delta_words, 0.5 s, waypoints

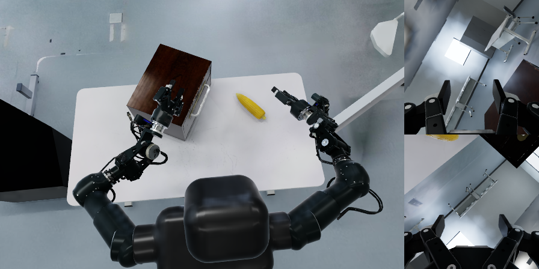R 309 1042 550, -51 31 80, -69 -71 -16, 84. L -107 911 500, 41 -12 90, 45 89 -8, 57. Camera 1253, -1 95 32, 100 1 0

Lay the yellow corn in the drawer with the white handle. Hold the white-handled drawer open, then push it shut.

R left 16 down 38 near 21 tipaway 1 ccw 10 tipright 19 close 1 L right 56 down 43 near 32 tipnear 2 tipleft 5 close 9
